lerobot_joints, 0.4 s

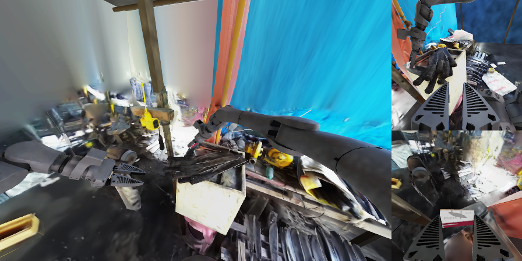R joints 28 -18 -83 -58 76 -49 4, 753 41 47, 45 41 -79, 67 -75 0, 83. L joints 95 69 -41 -104 -40 -2 -78, 380 263 139, 19 -82 -55, -98 -15 -13, 36. Base. Camera 57 24 563, 87 0 -50, 0 -100 0
{"right_j1.pos": 28.2, "right_j2.pos": -18.3, "right_j3.pos": -82.8, "right_j4.pos": -58.1, "right_j5.pos": 75.8, "right_j6.pos": -49.4, "right_j7.pos": 3.8, "right_grip.pos": 70, "left_j1.pos": 94.6, "left_j2.pos": 69.3, "left_j3.pos": -41.2, "left_j4.pos": -104.4, "left_j5.pos": -40.5, "left_j6.pos": -2.2, "left_j7.pos": -77.8, "left_grip.pos": 30, "forward.pos": 0.0, "left.pos": 0.0, "turn_left.pos": 0.0}

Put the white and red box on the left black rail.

{"right_j1.pos": 27.9, "right_j2.pos": -18.1, "right_j3.pos": -83.0, "right_j4.pos": -57.7, "right_j5.pos": 75.5, "right_j6.pos": -49.1, "right_j7.pos": 3.9, "right_grip.pos": 67, "left_j1.pos": 94.6, "left_j2.pos": 69.3, "left_j3.pos": -41.2, "left_j4.pos": -104.4, "left_j5.pos": -40.5, "left_j6.pos": -2.2, "left_j7.pos": -77.8, "left_grip.pos": 30, "forward.pos": -0.1, "left.pos": 0.0, "turn_left.pos": 0.0}
